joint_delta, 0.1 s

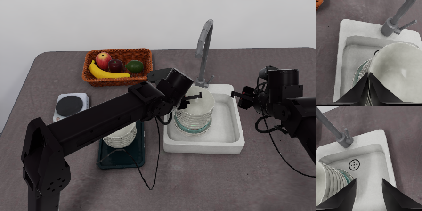R joints 3 68 60 -34 -4 21, 351 -275 216, 72 10 -68, -16 -94 -30, 32. L joints -50 113 101 -34 -21 -43, 390 -67 183, 67 -27 -69, -9 -95 29, 3. Camera -116 4 781, 63 -2 -78, -3 -100 -1

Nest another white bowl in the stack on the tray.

L500497530470500496497
